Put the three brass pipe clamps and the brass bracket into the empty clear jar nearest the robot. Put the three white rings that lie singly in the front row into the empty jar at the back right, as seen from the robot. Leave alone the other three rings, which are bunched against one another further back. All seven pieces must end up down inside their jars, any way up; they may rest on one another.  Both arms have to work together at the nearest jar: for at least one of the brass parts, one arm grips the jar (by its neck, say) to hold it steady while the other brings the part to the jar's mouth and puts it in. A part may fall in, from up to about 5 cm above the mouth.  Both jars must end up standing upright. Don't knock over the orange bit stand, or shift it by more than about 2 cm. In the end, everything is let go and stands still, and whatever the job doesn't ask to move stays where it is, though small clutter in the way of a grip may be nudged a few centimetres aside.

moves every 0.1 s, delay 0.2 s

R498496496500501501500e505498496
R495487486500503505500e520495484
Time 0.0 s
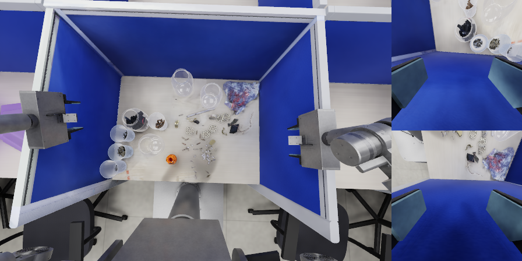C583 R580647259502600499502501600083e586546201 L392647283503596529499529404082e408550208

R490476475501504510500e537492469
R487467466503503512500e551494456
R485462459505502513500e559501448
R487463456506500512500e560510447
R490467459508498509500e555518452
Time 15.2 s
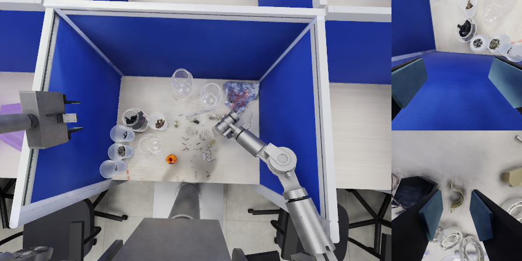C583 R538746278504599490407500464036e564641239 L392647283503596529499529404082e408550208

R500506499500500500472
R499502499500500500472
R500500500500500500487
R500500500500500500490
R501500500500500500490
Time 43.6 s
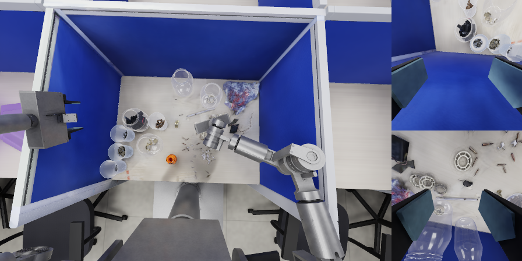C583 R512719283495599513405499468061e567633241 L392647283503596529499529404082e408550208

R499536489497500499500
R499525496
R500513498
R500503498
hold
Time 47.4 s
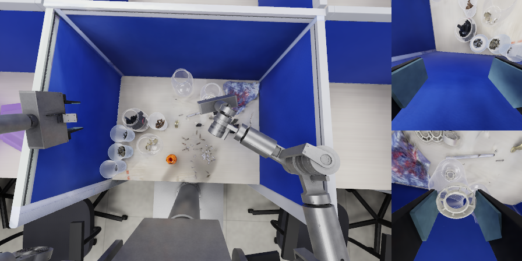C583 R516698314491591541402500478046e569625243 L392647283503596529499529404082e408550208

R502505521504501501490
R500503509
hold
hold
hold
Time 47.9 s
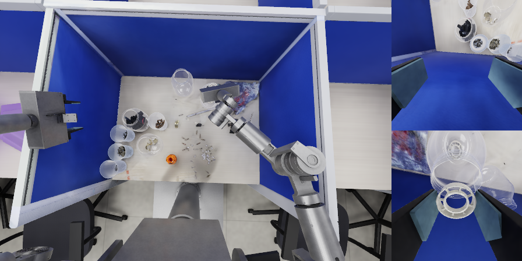C583 R517698327490586549402500480046e563627242 L392647283503596529499529404082e409550208

hold
R500500500500500500537 L509503498500500500468
R500500500500500500537 L517507496501499500468
R500500500500500500524 L531512493501499500483
R500500500500500500505 L543517490501499500495e513500489
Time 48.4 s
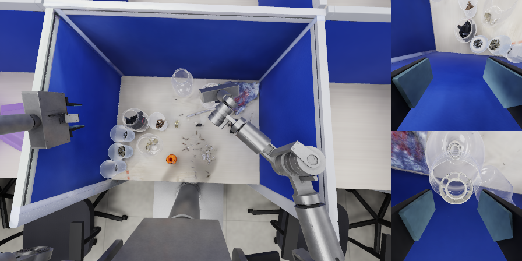C583 R517698327490586549402500480077e563627242 L395649282503595530499530404055e411550207

L549524489502498500500e512502491
L557529489502498499500
L555535492501498499500
L553540495501499500500e522519510
L547545500502498500500e517523518
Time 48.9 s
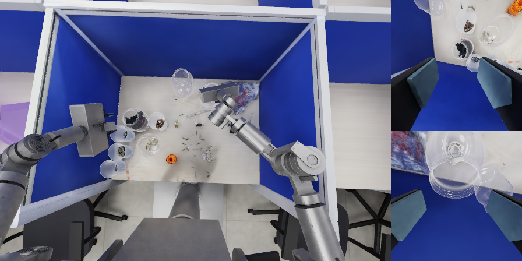C583 R517698327490586549402500480082e563627242 L422662278503594534504534406051e422555206

L546550502
L540553506501498500500
L536556508501498500500
L535557511501499499500
Re497505499 L534558512501499499500
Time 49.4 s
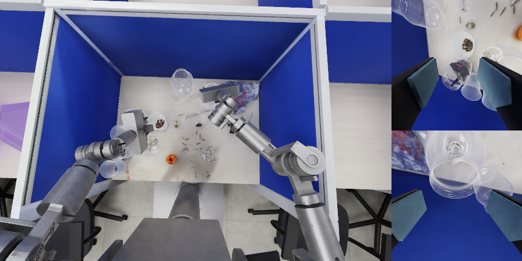C583 R517698327490586549402500480082e563627242 L443686281501593537508537408051e430569215

Re497505499 L534558512501498499500
L536560514502498499500
L530559510e500569524
L524551508501499499500
L513538505
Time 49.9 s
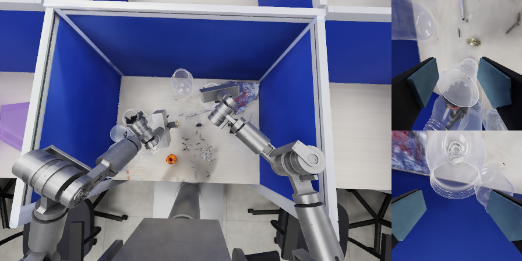C583 R517698327490586549402500480082e563628242 L462718290501591541512541409051e431599233

L507527502
L502513502
L500503500
hold
hold
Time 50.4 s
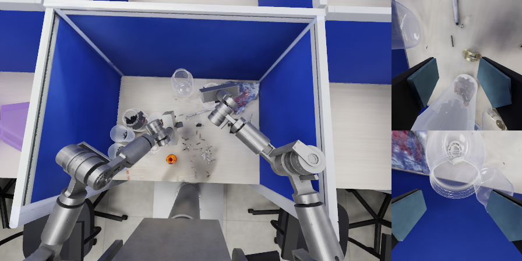C583 R517698327490586549402499480082e562628242 L466729291501591542514541410051e431616237

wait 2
L501506503500500500460
L501511505500500501460
L501519508500499500465
L501526511499499500483
L501524511
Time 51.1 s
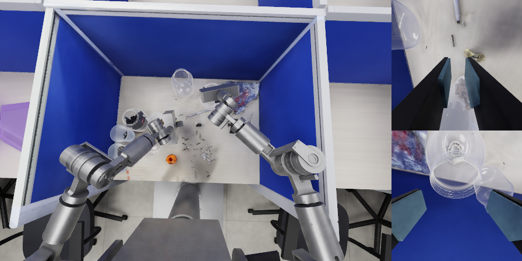C583 R517698327490586549402500480082e562628242 L466732293501591542513542410010e430621236

L501522508
L501517506
L500513505
L500512503
L500511503
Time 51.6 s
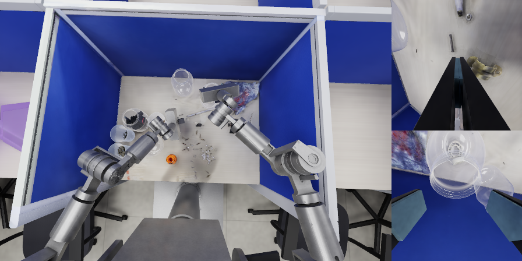C583 R517698327490586549402500480082e562628242 L467744299500591541513541410000e429638234

L501506496
L502502488
L502500484497501500500
L503499483495501499500
L504499481493500498500
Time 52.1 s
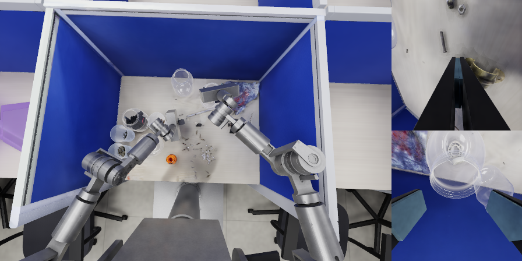C583 R517698327490586549402500480082e562628242 L467747295500592539514539409000e429641234

L504499479492499499500
L504499480493500499500
L504499481495501499500
L503499484497500500500
L503499487498500500500
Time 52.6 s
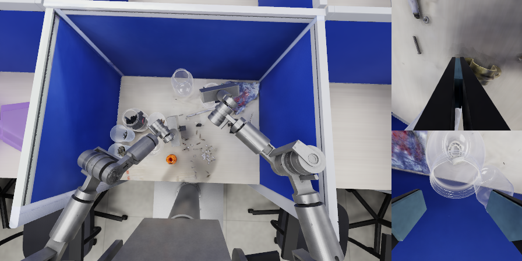C583 R517698327490586549402500480082e562628242 L469746285502596528514528405000e428636235

L501491494
L500482501
L500474503500509503514
L499471502500517506510
L500477501501522507514
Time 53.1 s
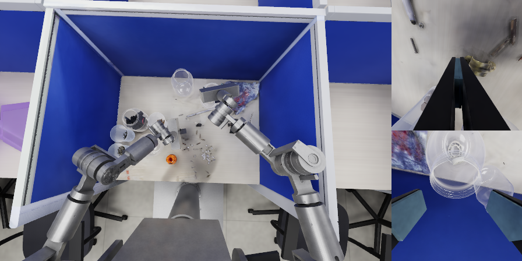C583 R517698327490586549402500480082e562628242 L470741281502597525511525404003e428629237

L501484499501526509509
L501486498501527509514e496494502
L501486497500528509510e495494503
L501489496500527509514
L501491497500527509510
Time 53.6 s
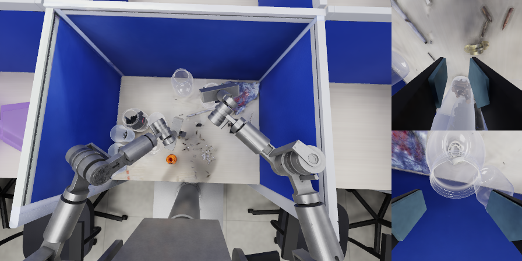C583 R517698327490586549402500480082e562628242 L470730281498597526457523413031e427621238

L501494497500528510500
L501497498501527509500
L501501497500527509500
L500504497500528510500
L500508497500527509500
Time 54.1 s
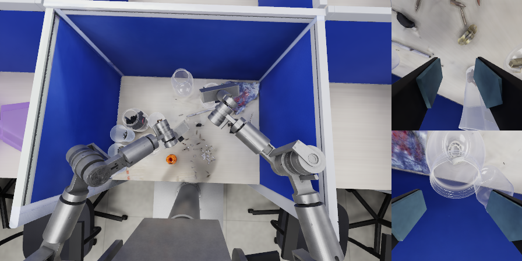C583 R517698327490586549402500480082e562628242 L470728279495596528418512443041e428619238

L501510497500527509500e499512500
L501512496500527509500
L501514495500527509500
L500512497500524508500
L500511497500521507500
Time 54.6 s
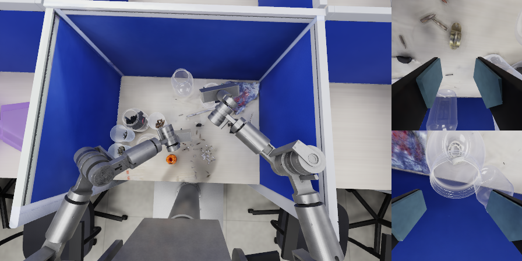C583 R517698327490586549402500480082e562628242 L470732278493595532400495494041e428624237

L500508498500515505500
L500505499500510504500
L500503499500505502500
Le496505501
Le496504501
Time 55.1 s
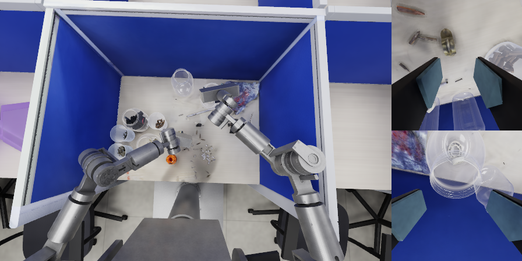C583 R517698327490586549402500480082e562628242 L470737277493594534404485524041e429627236

hold
hold
hold
hold
hold
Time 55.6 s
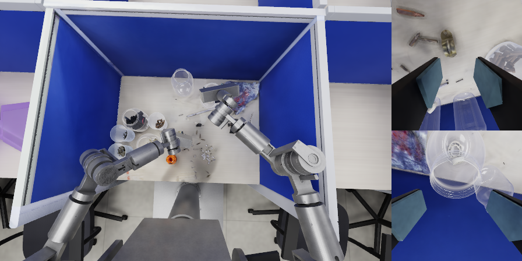C583 R517698327490586549402500480082e562628242 L470737277493594534404484525041e428628236

L501501499498498499492
L501502497496495497492
L501505496492492495500
L502507495490490493500
L502514496491491494500
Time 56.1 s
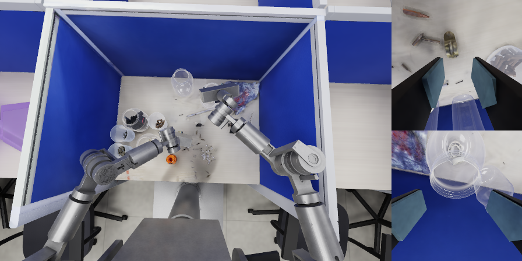C583 R517698327490586549402500480082e562628242 L470738276495596527402490519035e427631237

L501519498493492495500
L501517498496495497500
L500514498
L500511500
L500509500
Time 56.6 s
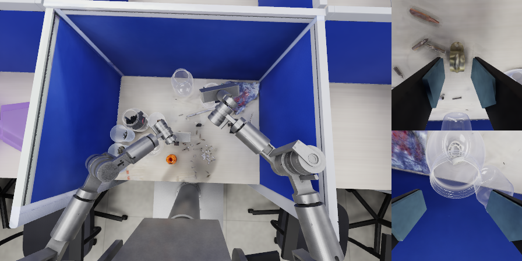C583 R517698327490586549402500480082e562628242 L471745275500599517400499507034e424640236

L500505500499500500473
L500502500499500500473
L500501499500500500488
L500500499500500500491
L500500500500500500491
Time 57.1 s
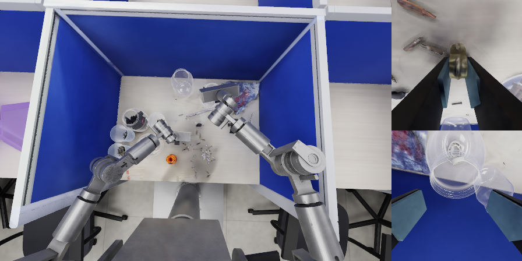C583 R517698327490586549402500480082e562628242 L471748275500599516400499507017e425643234

L500500500500500500491
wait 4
L500491500
L500483499
L498468499501500500490
L497457499502499500490
L494446501504498500490
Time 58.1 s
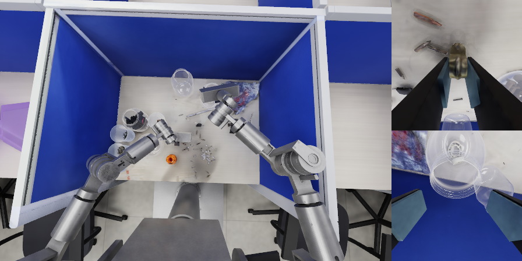C583 R517698327490586549402500480082e562628242 L471741273500599515400499507017e422634237

L491438502506496500490
L485438501508495500490
L480440500508495500490
R492498495500498500500 L468448498508495500490
R484495490501495501500 L456456496508495500490
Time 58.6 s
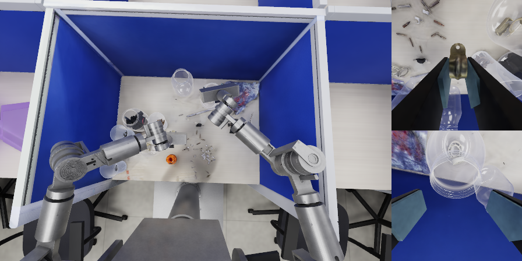C583 R517698327490586549402500480082e563628242 L464710272499597526400499499017e414605242

R470491483503491503500 L447466494508495501490
R460488476505487504500 L443474494508495500490e477451484
R452486470505484504500 L448482494506496500490e482460484
R448485467505483504500 L452486495505496501490
R445487463506483505500e500507499 L467491495504497501490
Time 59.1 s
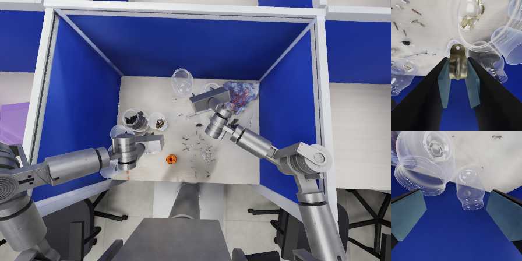C583 R499693316475583551408496461082e567628242 L438694269496592539401500490017e402580237

R447491460506483506500e498510498 L478495497503498500490
R450497455506482506500 L489498499
R453502452506481505500 L497499500
R456509448505481505500
R460513445506482505500
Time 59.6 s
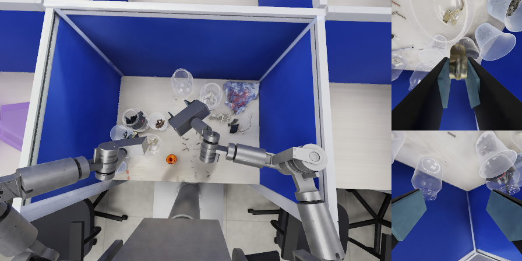C583 R473688297453573549424494435082e567632242 L427692267494590543401500487017e398572234

R465516445506483505500
R466520442505483505500
R470519448504484504500
R474517454504486504500
R481512466503490503500e494525488
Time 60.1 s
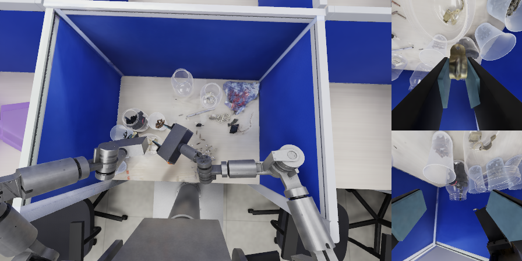C583 R451697265430562535453497412082e565646237 L427691267494590543401500487017e398572234

R487510476501493501500e495520489
R493504488500497501500 Le496503503
R499500497 Le496503503
hold
hold
